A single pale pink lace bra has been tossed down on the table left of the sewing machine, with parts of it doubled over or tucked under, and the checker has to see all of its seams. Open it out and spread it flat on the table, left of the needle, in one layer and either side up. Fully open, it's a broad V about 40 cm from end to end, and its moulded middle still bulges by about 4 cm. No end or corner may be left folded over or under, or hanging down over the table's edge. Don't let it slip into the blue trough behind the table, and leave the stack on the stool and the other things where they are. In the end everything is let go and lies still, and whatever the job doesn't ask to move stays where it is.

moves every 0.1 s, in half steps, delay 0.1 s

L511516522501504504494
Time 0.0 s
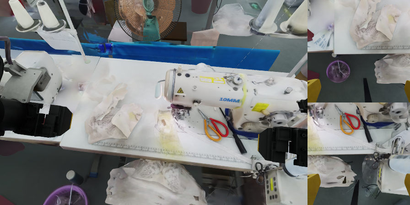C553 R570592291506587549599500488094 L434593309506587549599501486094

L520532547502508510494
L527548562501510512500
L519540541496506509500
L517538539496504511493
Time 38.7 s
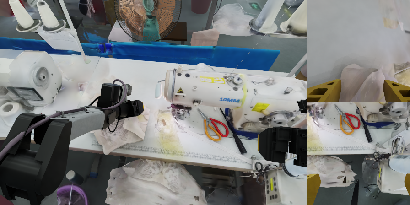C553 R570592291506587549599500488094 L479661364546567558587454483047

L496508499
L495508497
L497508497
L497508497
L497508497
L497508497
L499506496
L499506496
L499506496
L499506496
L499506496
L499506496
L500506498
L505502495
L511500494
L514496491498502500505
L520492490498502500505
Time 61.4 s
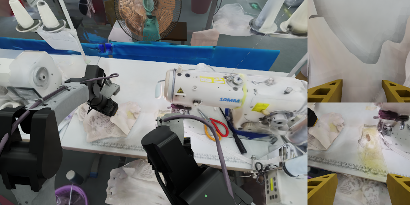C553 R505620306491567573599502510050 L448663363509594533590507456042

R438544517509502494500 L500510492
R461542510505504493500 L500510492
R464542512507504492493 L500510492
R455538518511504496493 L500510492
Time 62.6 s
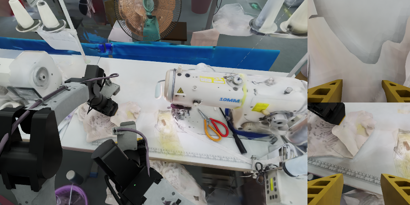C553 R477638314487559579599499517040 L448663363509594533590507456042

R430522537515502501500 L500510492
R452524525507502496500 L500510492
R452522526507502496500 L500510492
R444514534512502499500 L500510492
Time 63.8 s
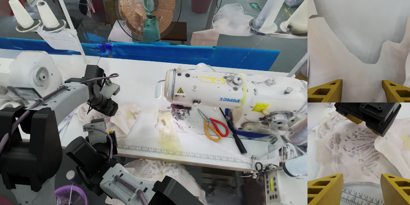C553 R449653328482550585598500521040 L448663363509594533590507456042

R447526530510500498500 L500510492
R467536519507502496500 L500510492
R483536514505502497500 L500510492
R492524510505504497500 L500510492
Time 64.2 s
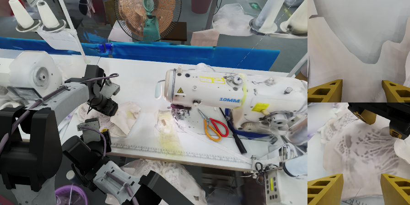C553 R443659332481547586598500522040 L448663363509594533590507456042

R494520511503504497500 L500510492
R494518511 L500510492
R496520511 L500510492
R498518511 L500510492
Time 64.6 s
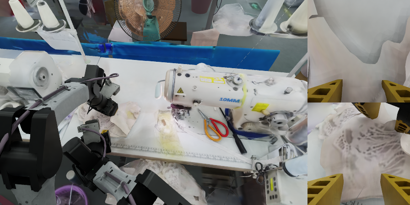C553 R442662332481547586598500522040 L448663363509594533590507456042

R500518510 L500510492
R499516513 L500510492
R499518513 L500510492
R499522513 L500510492
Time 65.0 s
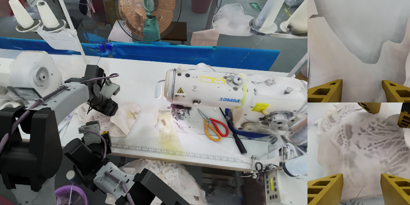C553 R442664332481547586598499522040 L448663363509594533590507456042

R498518511 L500510490
R498510509 L500510492
R498504509 L502510489
R498504509 L502510489
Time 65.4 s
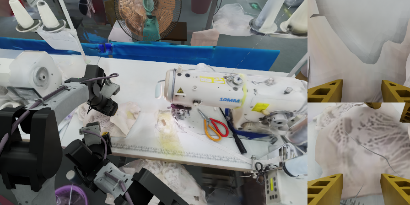C553 R442666333481547586598499522040 L448663363509594533590507456042

R498504509 L502510489
R500504508 L500510490
R501504506 L502510489
R501502506 L502510489
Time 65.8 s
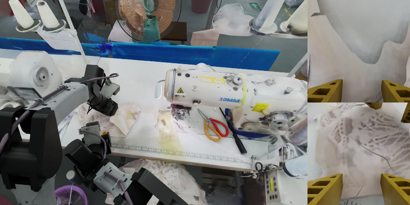C553 R441666333481547586598499522040 L448663363509594533590507456042

R503500503 L502510489
L502512489
L502512489
L502512489
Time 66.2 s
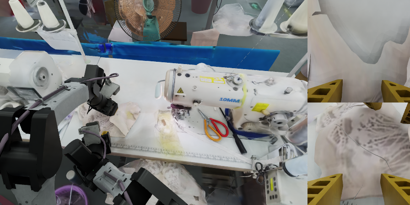C553 R441666334482546587598498521040 L448663363509594534590507456042

L502512489
L502512489
L502510489
L502510489
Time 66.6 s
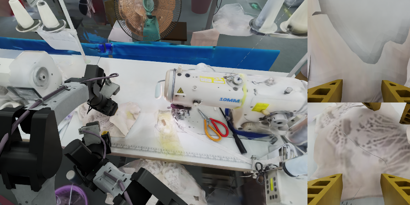C553 R441666334482546587598498521040 L448663363509594534590507456042

L502510489
L505492487491498494500
L507474484483496487500
L516462480477496480500
L527454482478496474500
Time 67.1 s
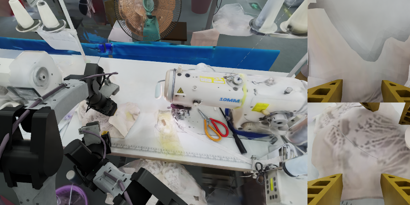C553 R441666334482546587598498521040 L447662360509597523590502457042

L541456483481496469500
L550460487485498468500
L553462489487498470500
L546466494495498475500
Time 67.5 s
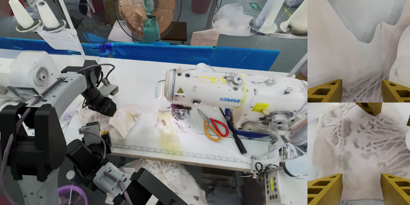C553 R441666334482546587598498521040 L450660355518598509590488458042

L544468495495498477500
L543470491493498479500
L543470491493498479500
L543472489493498479500
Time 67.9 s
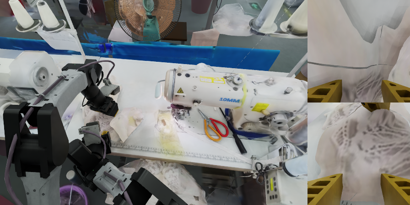C553 R441666334482546587598498521040 L452659354523597504589481458042

L542472487491498479500
L544474485491498479500
L542476485492498481500
L536478488494496483500
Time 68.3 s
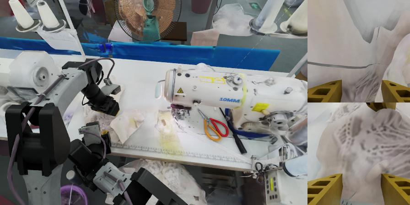C553 R441666334482546587598498521040 L454658353526596501588476459042

L530480489495496485500
L529482490495496487500
L529482492497496488500
L529482492497496488500
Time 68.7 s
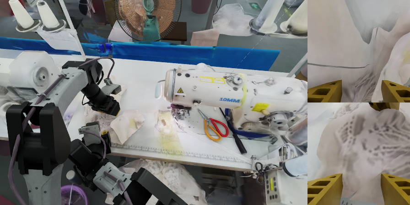C553 R441666334482546587598499521040 L455658353529596500588474460042

L523484491498498490500
L519484494498498492500
L515486495
L511488496
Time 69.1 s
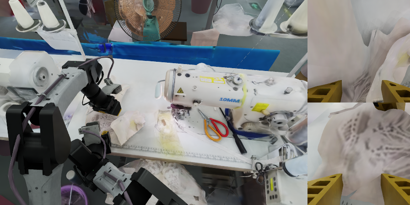C553 R441666334482546587598499521040 L456657352533595499587470462042

L508490498
L508490498
L506492499
L504492499
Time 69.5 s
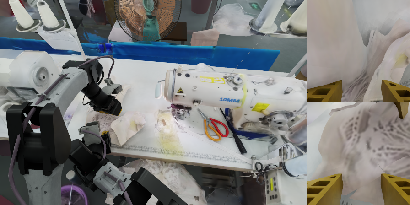C553 R441666334482546587598499520040 L457657352533594499587469462042

L500494500
L498494500
L496496501
L497496503
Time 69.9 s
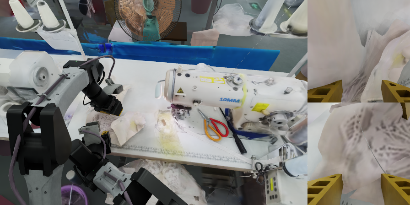C553 R441666334482546587598499520040 L458656351533594498587469462042

L497498503
L497498503
L497498503
L497498503
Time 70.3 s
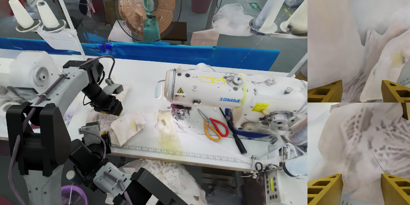C553 R441666334482546587598499520040 L458656351534594498587468462042

L497498503
L497498503
L497498503
L497498503
L496498501
L497500503
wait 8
R501486494 L494488511515508505500
R503470485 L492478522529514510500
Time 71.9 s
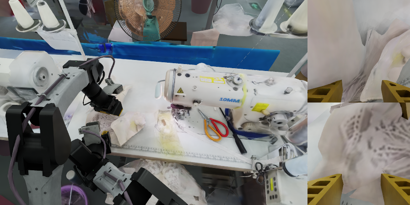C553 R441666334482546587598498520040 L458656352533594499587469461042

R506460478502502500493 L490474531537520512500
R507448476505506503493 L489472537540526514500
R507442474509514506488 L490484541540532514500
R509434474512522508491 L489498543538536514500
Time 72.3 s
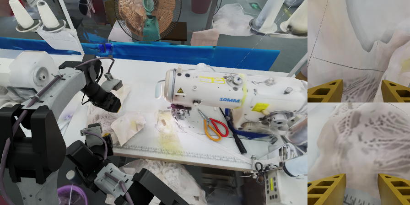C553 R445667331486550586598495519030 L456652359528594518584485448042

R510430471516526509487 L489512537529534512500
R513426473519528512491 L488518531525532511500
R516426480521530512488 L492526520518522508500
R517426484519528512491 L494534509507514505500
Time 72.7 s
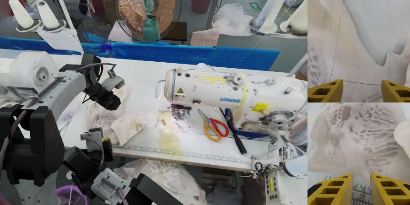C553 R448666327495548587599492510013 L455655364527592528576498435042

R514428487519524512500 L495534503503508503500
R508428490519520514491 L495530507
R504430491519518512492 L494534501
R504434489517516511500 L494534501
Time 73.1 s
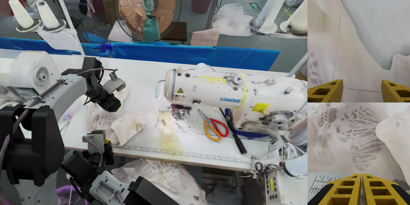C553 R451665325502546589600493501000 L455657365527592529574500433042

R501434487517514511500 L496536501
R501434487517514513500 L496538501
R498434490517512511500 L496536499
R496434493515510511500 L496532501
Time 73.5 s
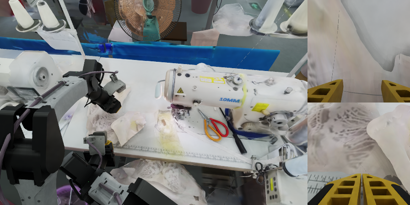C553 R453665324506545589600493497000 L455659365527592530574500432042

R492436493515508511500 L496528501
R491436494515506511500 L496528501
R489436494515506511500 L496528501
R489436494514506509500 L496528501
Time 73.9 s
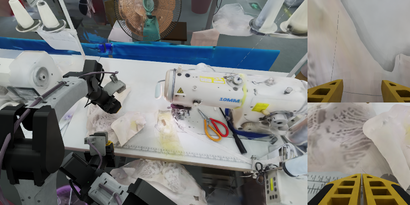C553 R453665324507544589600493495000 L455659365527591530574501432042

R489444496512504510500 L496528499
R494462501508504507500 L495526497
R497484505505502503500 L495520497
R497496505 L496510499
